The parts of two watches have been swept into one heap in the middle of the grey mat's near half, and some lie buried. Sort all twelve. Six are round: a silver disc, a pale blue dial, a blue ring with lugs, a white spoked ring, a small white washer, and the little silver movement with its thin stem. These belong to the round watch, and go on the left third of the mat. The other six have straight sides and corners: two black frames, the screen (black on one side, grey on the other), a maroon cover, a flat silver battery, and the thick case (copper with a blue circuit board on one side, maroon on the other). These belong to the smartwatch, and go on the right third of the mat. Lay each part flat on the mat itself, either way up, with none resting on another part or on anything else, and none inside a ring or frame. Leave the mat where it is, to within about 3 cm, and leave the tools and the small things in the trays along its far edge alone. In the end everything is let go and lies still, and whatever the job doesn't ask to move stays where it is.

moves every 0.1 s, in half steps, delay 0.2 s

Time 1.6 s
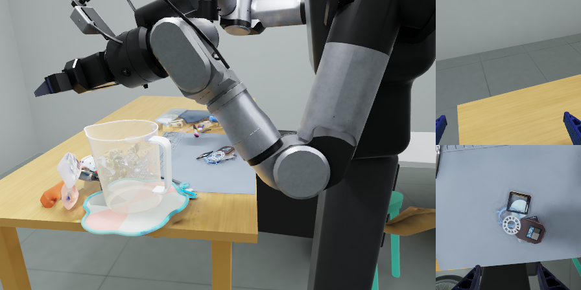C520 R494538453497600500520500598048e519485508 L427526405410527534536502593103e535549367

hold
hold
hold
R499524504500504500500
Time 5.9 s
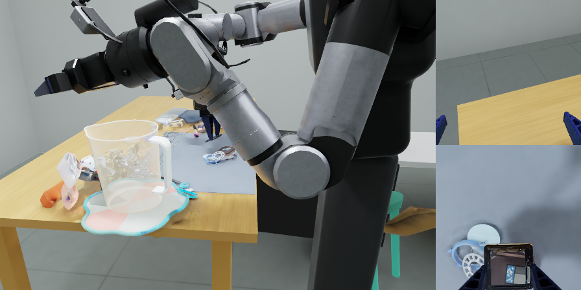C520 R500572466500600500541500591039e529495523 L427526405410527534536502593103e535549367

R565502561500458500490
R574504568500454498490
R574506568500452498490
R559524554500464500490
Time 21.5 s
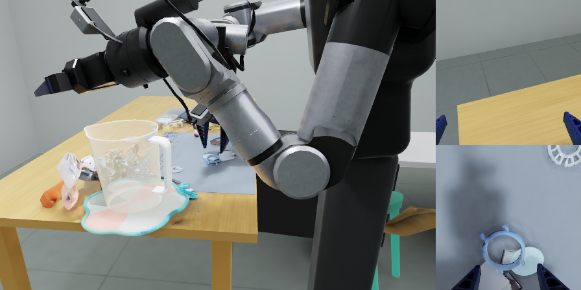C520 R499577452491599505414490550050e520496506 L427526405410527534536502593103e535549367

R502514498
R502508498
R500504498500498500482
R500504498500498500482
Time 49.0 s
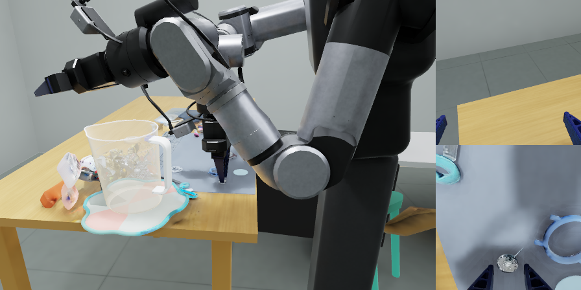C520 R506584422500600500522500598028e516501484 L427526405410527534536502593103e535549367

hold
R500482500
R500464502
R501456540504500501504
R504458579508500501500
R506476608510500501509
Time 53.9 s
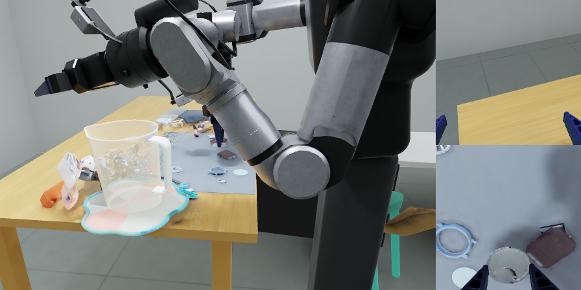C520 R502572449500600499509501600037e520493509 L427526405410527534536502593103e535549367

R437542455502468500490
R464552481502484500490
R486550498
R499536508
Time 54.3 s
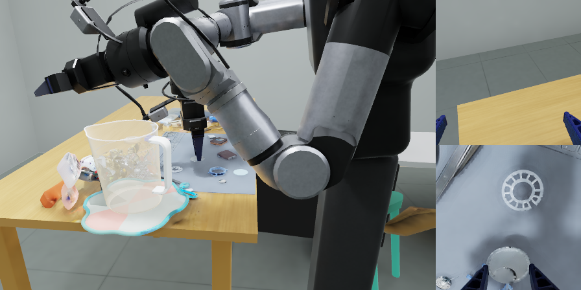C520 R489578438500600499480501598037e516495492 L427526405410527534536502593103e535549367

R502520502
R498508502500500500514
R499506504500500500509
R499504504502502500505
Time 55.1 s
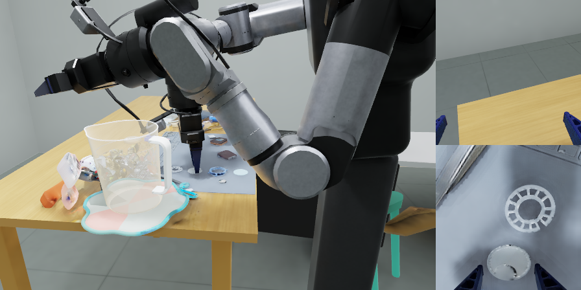C520 R488584437500600499480501598046e516499490 L427526405410527534536502593103e535549367

hold
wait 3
R500486500
R500470500
R519462521500488502500
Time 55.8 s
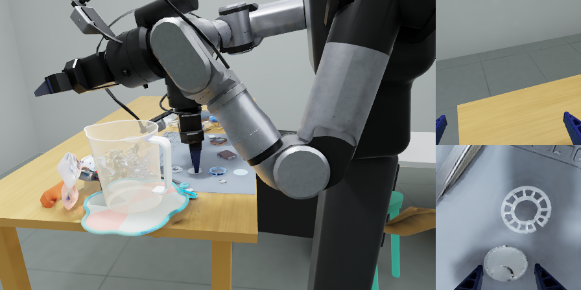C520 R488583438500600500481500598046e516498491 L427526405410527534536502593103e535549367

R539462543500478502500
R558480562500468500507
R569496570502462500507
R573504574502462500509
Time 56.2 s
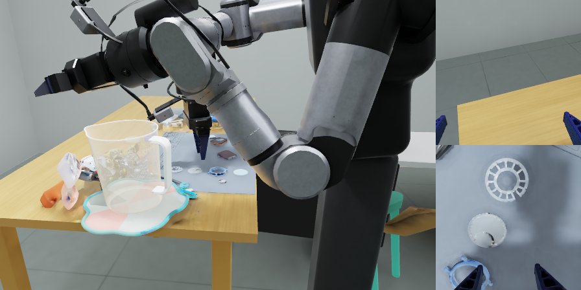C520 R493577445499600501470499595047e517494499 L427526405410527534536502593103e535549367

R569504570502464500506e536506575
R552504551502474500505e529508554
R537502529500484498500
R515500512500492500500
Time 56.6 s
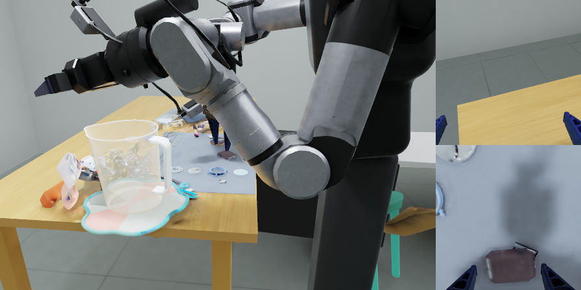C520 R506577460498600503447496585057e523493514 L427526405410527534536502593103e535549367

R506502503
hold
hold
hold
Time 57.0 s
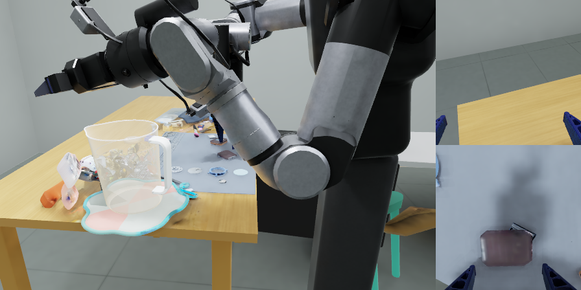C520 R509577462498600503443496582058e525494518 L427526405410527534536502593103e535549367

R500518498498500498500
R500536500496502497500
R502534500
R502524500
R500514498
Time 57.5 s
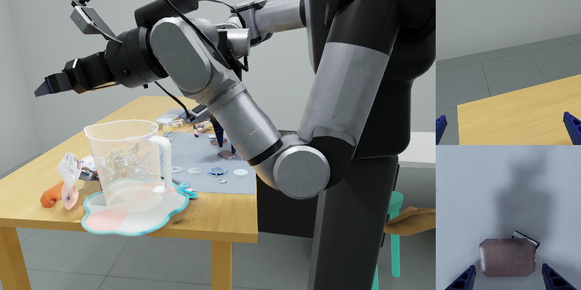C520 R509581462498600502443498582058e525496518 L427526405410527534536502593103e535549367

R502508500
R500504500500500500482
R500502498500500500482
R500502498500500500490
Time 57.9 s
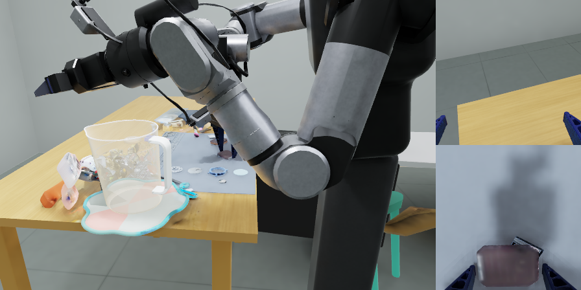C520 R509584462499600502443498582058e525497518 L427526405410527534536502593103e535549367

R500502500500500500491
R500500500500500500491
R500500500500500500491
R500492500
R500484500
R491456511
R481432524498500500490
R472446533
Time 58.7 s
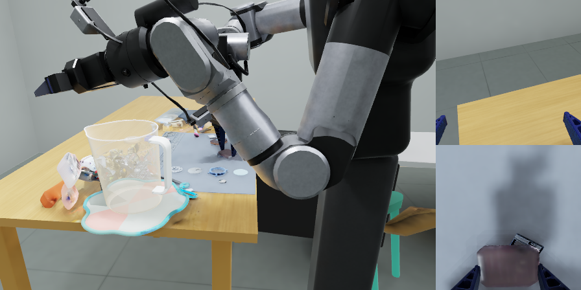C520 R509582463499600502443498582050e526496518 L427526405410527534536502593103e535549367

R469472536498500500490
R483488522
R493494507
hold
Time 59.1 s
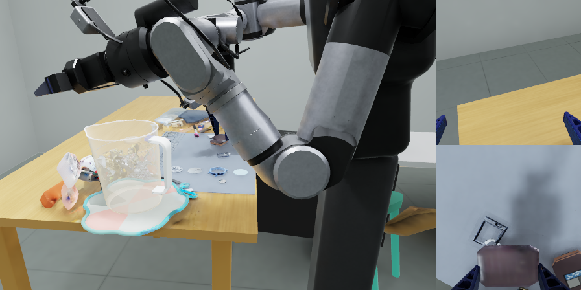C520 R505573469500600501443499582050e528491523 L427526405410527534536502593103e535549367

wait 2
R486498516498504500490
R472498533498510500490
R445500565500524500490
R428500587500530500490
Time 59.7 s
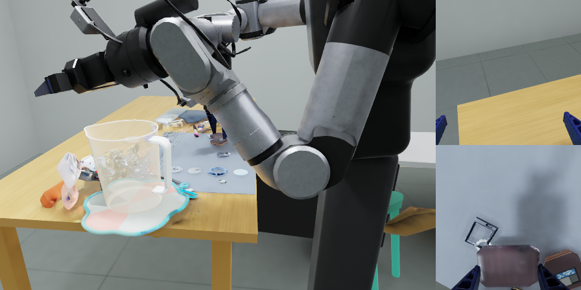C520 R503573472500600500445500583050e529490524 L427526405410527534536502593103e535549367

R425518591502532500490
R435534580500530500490
R464548546500516500490
R490554517
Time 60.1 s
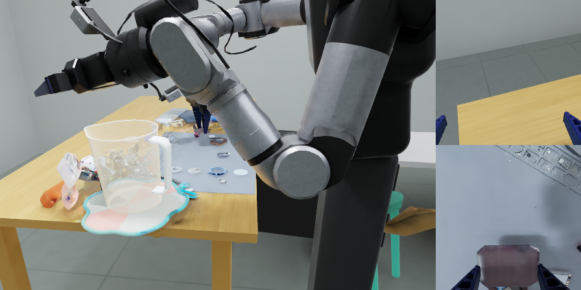C520 R489575488500600500462500592050e531490528 L427526405410527534536502593103e535549367

R502538498
R502520502e502520498
R500508500500500500514e502516500
R502504498500500500509
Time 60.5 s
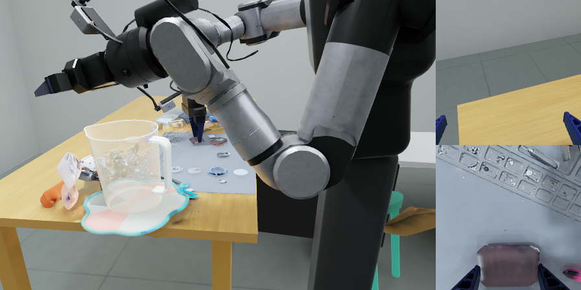C520 R486583492500600500466500594050e532494527 L427526405410527534536502593103e535549367

R498500500500500500505
hold
hold
hold
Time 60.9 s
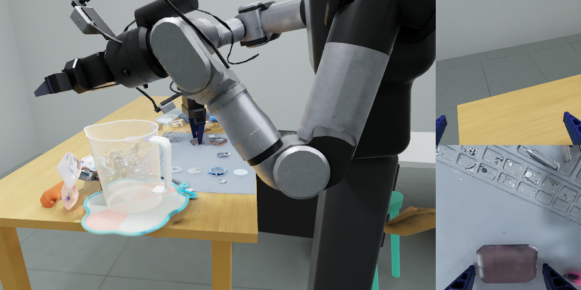C520 R486584492500600500466500594059e532496527 L427526405410527534536502593103e535549367

hold
R500484500
R500468500
R518462472500508502493
R538468442500516502493
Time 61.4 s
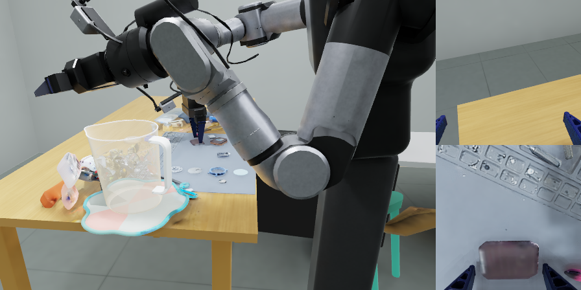C520 R486582492501600500466500594059e532495527 L427526405410527534536502593103e535549367

R553484420500516500488
R558496413500518500492
R562502411500518500488
R559502417500518500492
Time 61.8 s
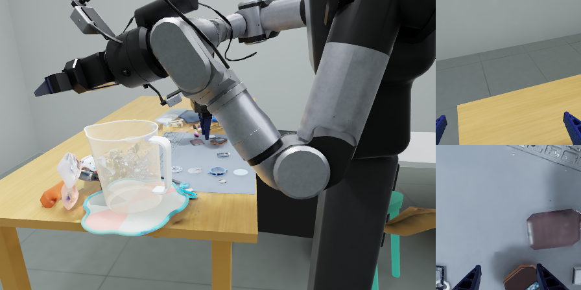C520 R494577479500600500480500598047e531494526 L427526405410527534536502593103e535549367

R542500441500510500493e487522476
R527500463500506500500e492518483
R512500483
R503500494
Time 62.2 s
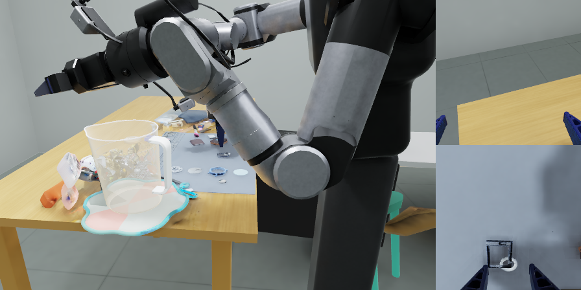C520 R505577465500600500491500600036e528497521 L427526405410527534536502593103e535549367

hold
hold
R502518502504500503500
R504538503506500503500
R508536499
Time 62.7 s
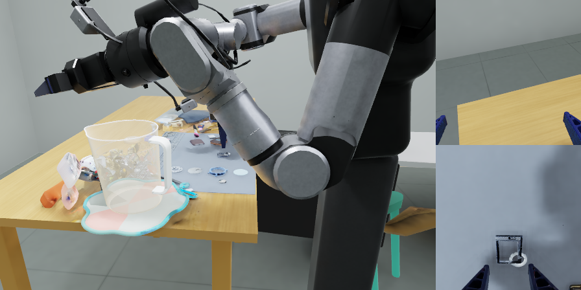C520 R506578463500600500492500600035e527498520 L427526405410527534536502593103e535549367

R504526501
R500514500
R502508500
R500504500500500500481
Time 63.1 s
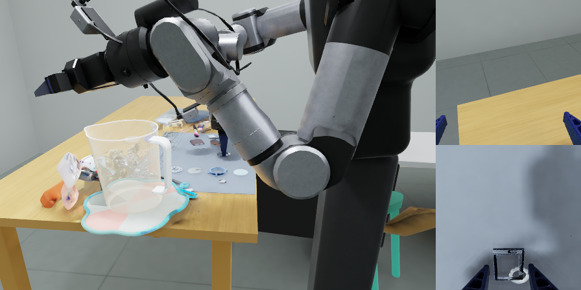C520 R506584463499600502492498600035e527501519 L427526405410527534536502593103e535549367

R500504500500500498481
R500502500500500500490
R500502500500500500492
R500502500500500500492
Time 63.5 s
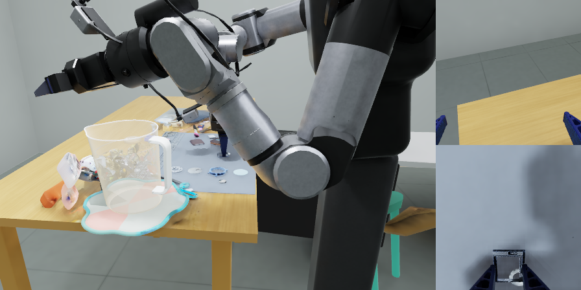C520 R506584463500600502492498600025e527501519 L427526405410527534536502593103e535549367

R500502500500500500492
R500494500
R500486500
R502456516
R500430530498500500490
R499446540
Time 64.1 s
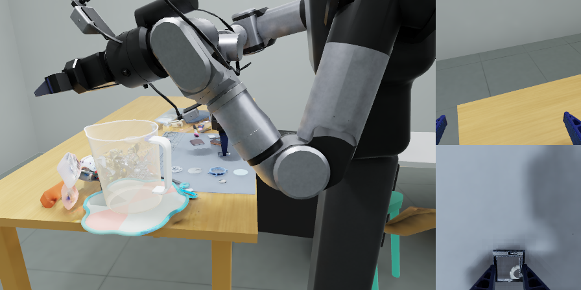C520 R507582464500600502492498600025e528500520 L427526405410527534536502593103e535549367

R500472544496500501490
R505490527
R501496506
hold
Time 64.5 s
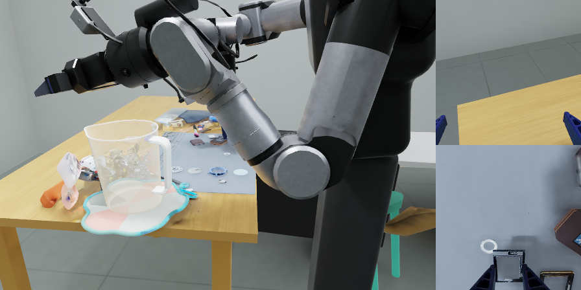C520 R507574472500600500492500600025e532495527 L427526405410527534536502593103e535549367

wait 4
R502500518
R503500535
R507500568
R510500590
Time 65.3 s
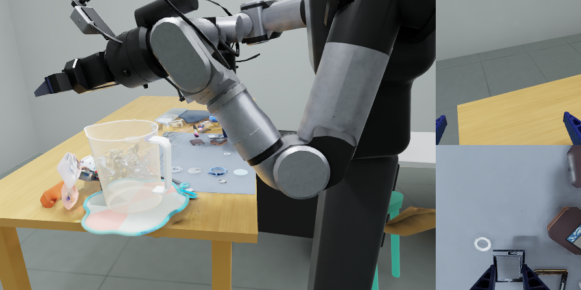C520 R508573474500600500492500600025e534494530 L427526405410527534536502593103e535549367

R512500605502500500490
R513500601
R511520584
R509540570
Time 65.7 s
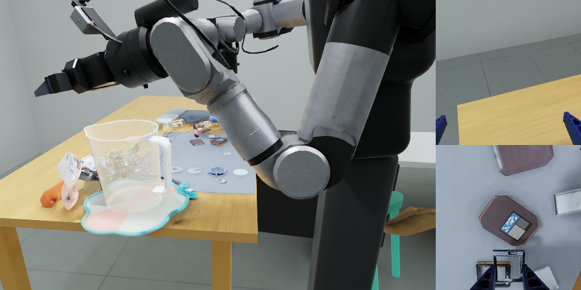C520 R510573493500600500490500600025e545490540 L427526405410527534536502593103e535549367

R507548541
R504546519e510530501
R502532502e502526498
R502518502
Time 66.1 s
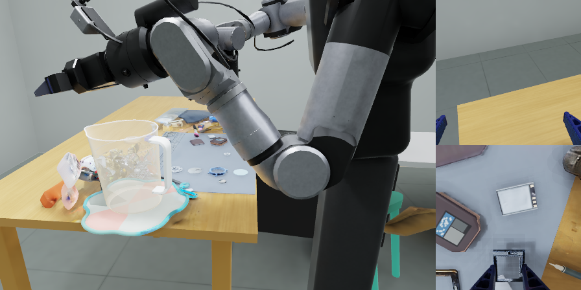C520 R511579504499600500491500600025e553489544 L427526405410527534536502593103e535549367

R500506502500500500514
R502504502500498500509
R500502502500500500505
hold
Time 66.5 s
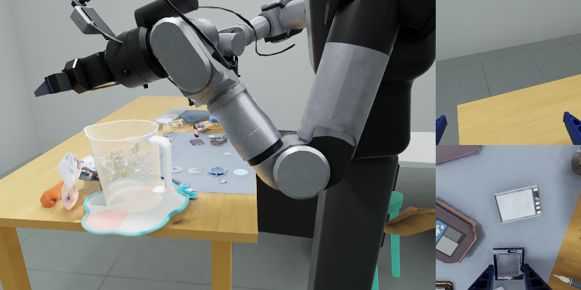C520 R511584504500600500491500600031e553493544 L427526405410527534536502593103e535549367

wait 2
R502484502
R502466500
R493464459
R493472416
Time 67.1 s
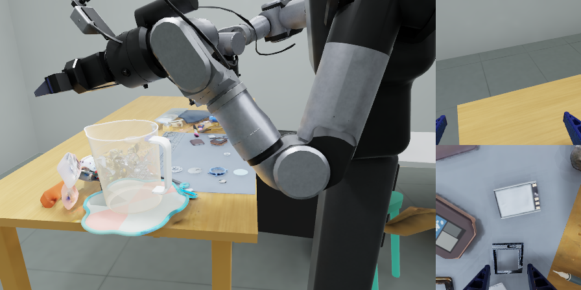C520 R512582504501600500491500600034e552492543 L427526405410527534536502593103e535549367

R493484388498494502500
R491494386
R495500386500496500494
R494500390502496500494e433538427
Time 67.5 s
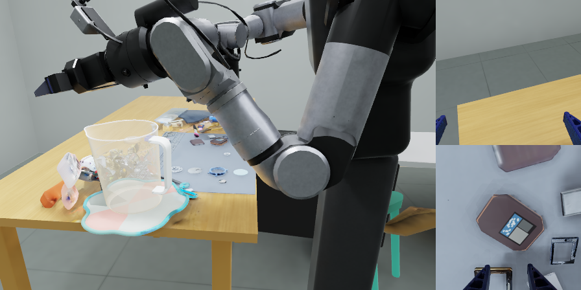C520 R511577490500600500492500600034e545494539 L427526405410527534536502593103e535549367

R494500423502498500495e453526443
R495500449
R495500479
R497500494
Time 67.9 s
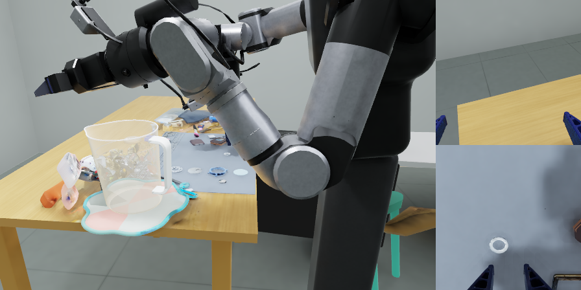C520 R510578468500600500490500599027e532501525 L427526405410527534536502593103e535549367

hold
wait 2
R498516502500498500500
R500534502
R504534501
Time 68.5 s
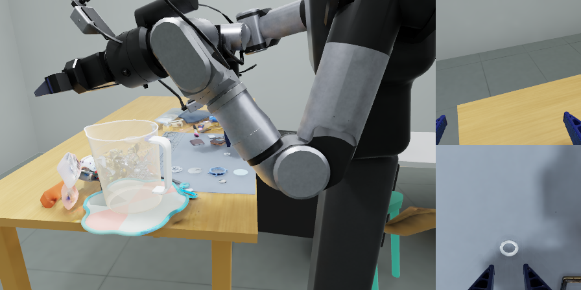C520 R509578466500600500490500599027e530501523 L427526405410527534536502593103e535549367

R502524498
R500514498
R502508498
R502504498500498500482
